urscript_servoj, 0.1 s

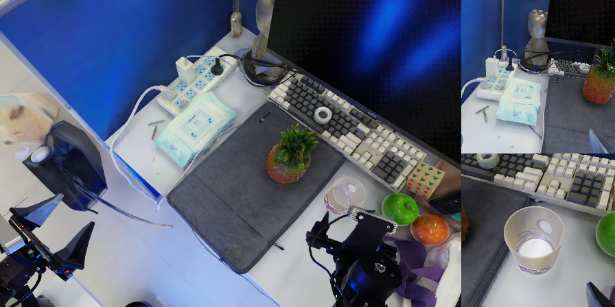R joints 19 115 84 -1 -1 -1, 555 -121 147, 79 27 -55, 32 -95 1, 87. L joints -9 3 16 -13 -10 -8, 230 301 238, 100 3 -4, 3 -99 16, 88. Camera 320 15 773, 30 23 -92, 61 -79 1
servoj([0.3239, 2.0030, 1.4731, -0.0128, -0.0193, -0.0163]) # right
rq_move(3) # right
servoj([-0.1616, 0.0461, 0.2735, -0.2266, -0.1817, -0.1433]) # left
rq_move(0) # left

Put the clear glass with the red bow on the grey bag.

servoj([0.3178, 2.0650, 1.5216, -0.0142, -0.0152, -0.0069]) # right
rq_move(0) # right
